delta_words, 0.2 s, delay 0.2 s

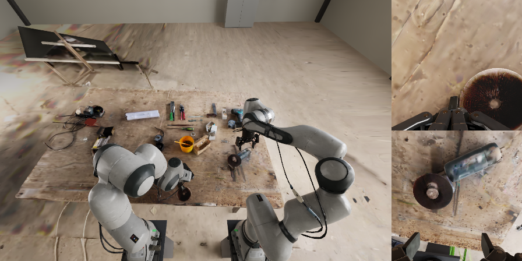R 331 925 578, 6 94 -34, 99 0 17, 89. L -128 1140 406, -1 100 -2, 58 -1 -81, 0. Camera 1149, -1 78 63, 100 1 0

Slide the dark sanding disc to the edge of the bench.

R right 0 close 1 L right 22 up 7 near 39 tipaway 1 ccw 1 open 1
